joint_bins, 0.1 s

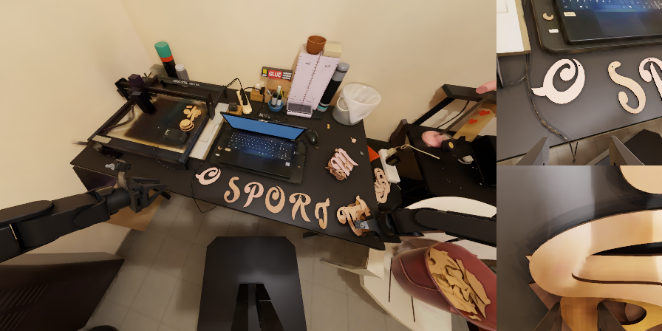R joints -28 71 90 -87 -11 25 19, 289 -448 19, 1 1 -100, 100 -5 1, 22. L joints -5 -80 -45 112 70 -3 3, 402 310 204, 61 -53 -58, -50 -83 23, 38. Torso joints 13. Base. Camera 217 27 644, 50 -1 -86, 0 -100 1

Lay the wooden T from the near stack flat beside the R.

128 128 128 129 126 126 128 42 128 128 128 128 128 128 128 99 128 128 128 128
